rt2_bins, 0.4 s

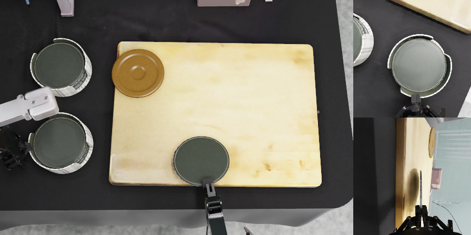R 279 -239 54, 92 18 -35, 34 7 94, 4. L 340 107 44, 11 -24 -97, -90 -43 0, 0. Camera 157 -201 873, 29 3 -96, 3 -100 -2

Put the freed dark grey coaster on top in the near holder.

0 135 150 143 128 127 150 255 128 128 128 128 128 128 255
